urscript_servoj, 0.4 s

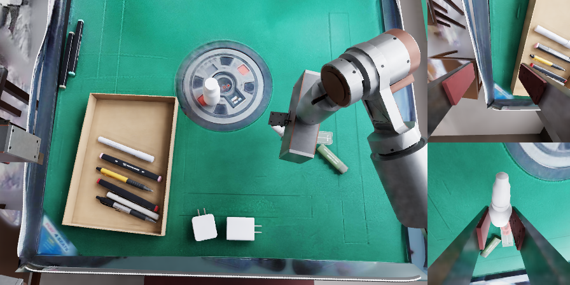R joints 150 -96 -120 -54 25 107 -48, 547 -114 63, 5 4 -100, 98 -21 4, 24. L joints -116 -84 107 -110 -17 133 -25, 467 423 131, 0 0 -100, 0 -100 0, 60. Camera 350 26 763, 24 3 -97, 2 -100 -2
servoj([2.6265, -1.6680, -2.0879, -0.9488, 0.4355, 1.8652, -0.8449]) # right
rq_move(182) # right
servoj([-2.0333, -1.4701, 1.8665, -1.9215, -0.3049, 2.3246, -0.4326]) # left
rq_move(74) # left

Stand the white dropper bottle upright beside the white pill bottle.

servoj([2.5171, -1.6015, -1.8676, -0.8904, 0.6739, 1.5076, -1.0047]) # right
rq_move(255) # right
rq_move(76) # left
